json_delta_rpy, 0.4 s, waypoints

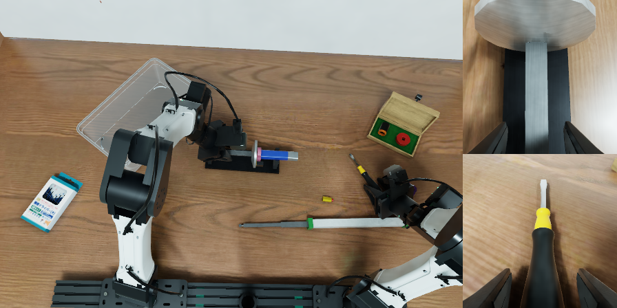R 306 -341 16, 73 40 -56, 48 -88 0, 45. L 372 65 54, -2 -57 -82, -100 4 0, 39. Camera -23 57 933, 41 0 -91, 4 -100 2

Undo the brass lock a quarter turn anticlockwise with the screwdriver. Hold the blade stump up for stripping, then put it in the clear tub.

{"right": {"position": {"x": 0.8, "y": 0.8, "z": -5.7}, "rotation": {"roll": 0.6, "pitch": 1.0, "yaw": -0.6}}, "left": {"position": {"x": -1.0, "y": -1.0, "z": -3.8}, "rotation": {"roll": 0.0, "pitch": 0.4, "yaw": 0.2}, "grip": 0.44}}
